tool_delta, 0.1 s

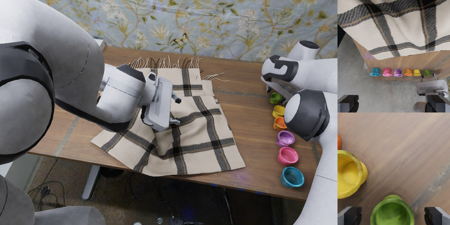R 502 758 672, -3 100 0, -58 -2 81, 71. L 30 591 457, 84 53 -7, 8 0 100, 78. Camera 807, 0 80 60, 100 0 0

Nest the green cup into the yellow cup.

R491500507502498500499 L500500500500500500499
